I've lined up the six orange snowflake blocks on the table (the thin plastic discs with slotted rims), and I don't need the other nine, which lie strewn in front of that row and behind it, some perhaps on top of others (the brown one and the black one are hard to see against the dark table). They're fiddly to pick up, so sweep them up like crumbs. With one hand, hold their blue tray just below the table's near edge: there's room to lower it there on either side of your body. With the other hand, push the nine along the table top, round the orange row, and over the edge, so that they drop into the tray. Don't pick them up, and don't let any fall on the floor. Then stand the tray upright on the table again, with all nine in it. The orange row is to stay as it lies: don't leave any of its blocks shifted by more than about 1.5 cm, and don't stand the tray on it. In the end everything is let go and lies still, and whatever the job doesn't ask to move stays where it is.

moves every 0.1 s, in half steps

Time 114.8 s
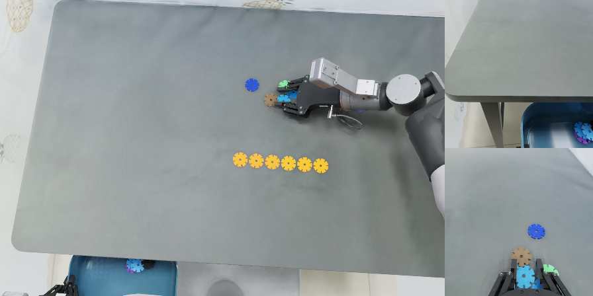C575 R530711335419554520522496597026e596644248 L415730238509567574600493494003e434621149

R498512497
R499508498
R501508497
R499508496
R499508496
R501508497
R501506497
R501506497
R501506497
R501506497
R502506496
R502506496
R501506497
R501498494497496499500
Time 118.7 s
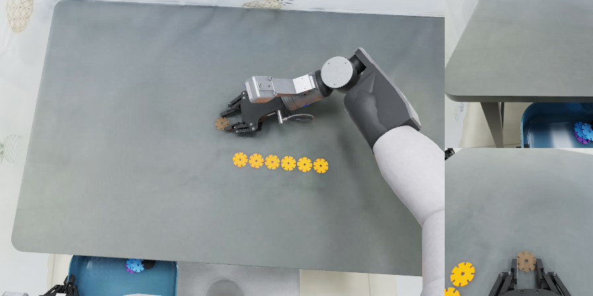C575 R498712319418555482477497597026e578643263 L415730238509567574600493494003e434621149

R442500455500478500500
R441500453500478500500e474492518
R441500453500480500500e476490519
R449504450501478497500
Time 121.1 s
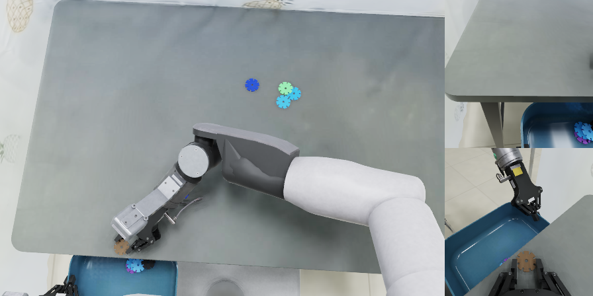C575 R446712252439555444431497572026e558646266 L415730238509567574600493494003e434621149

R472502442
R478498457498498501509
R483494465498498501509
R492480481500498500506
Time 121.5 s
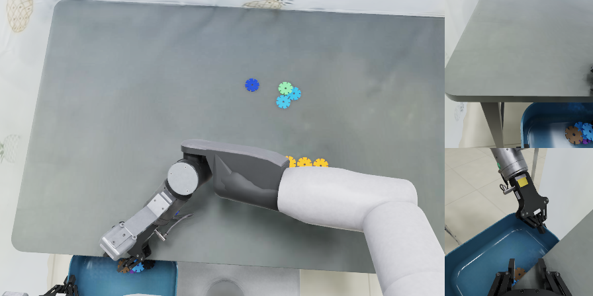C575 R443711246438554443431497572033e557648265 L415730238509567574600493494003e434621149

R498466489
R501474497e508502497
R501492502e505506494
hold
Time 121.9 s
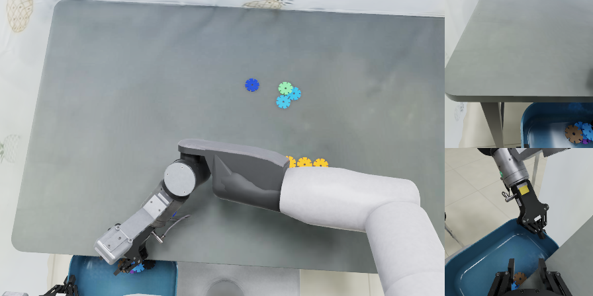C575 R442707245439555443430497571034e558647265 L415730238509567574600493494003e434621149

hold
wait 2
R512494511500504500500
R526486523500508500500
R556480553500516500493
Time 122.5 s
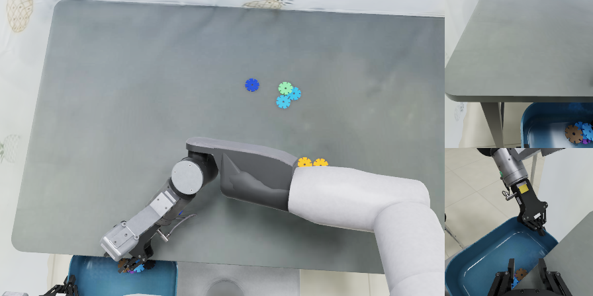C575 R446705247437554444433498574033e563647265 L415730238509567574600493494003e434621149

R581476578500522500492
R603484599502528499494
R610490606502530499500
R615496607502532499500
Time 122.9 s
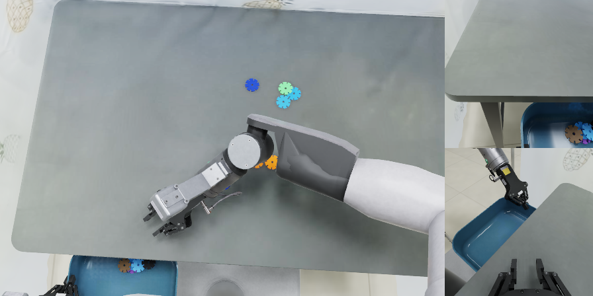C575 R466702266428554457448498585027e582642261 L415730238509567574600493494003e434621149

R615500607502532499500e585482458
R615500607502530499500e574484456
R615502603500532500500
R617504606500532500500
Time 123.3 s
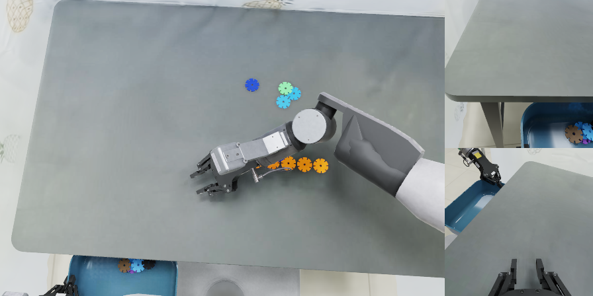C575 R488702286420554474467497594027e597638254 L415730238509567574600493494003e434621149

R617504606499532498500
R618504608501532497500
R618502608501532497500
R618502608502532499500
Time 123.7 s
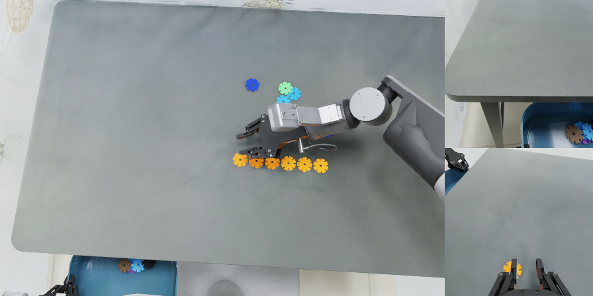C575 R511702307416554491488498599027e603634250 L415730238509567574600493494003e434621149

R617502609502532499500
R616512605501530497500
R613518604502530499500e485510510
R598524593500528500500e474516518
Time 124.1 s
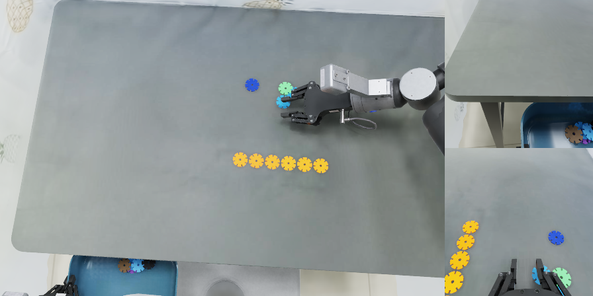C575 R534704328417555509509497600027e603634251 L415730238509567574600493494003e434621149

R582530580500524500500
R555524555500516500500
R534512539500510500500
R514504520
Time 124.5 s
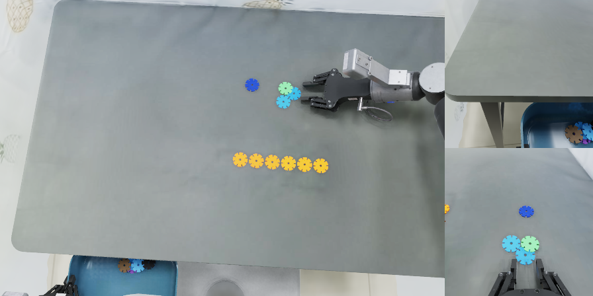C575 R544709337418555517519498598027e598636255 L415730238509567574600493494003e434621149

R501498509
R497496502
R498498504
R499498503
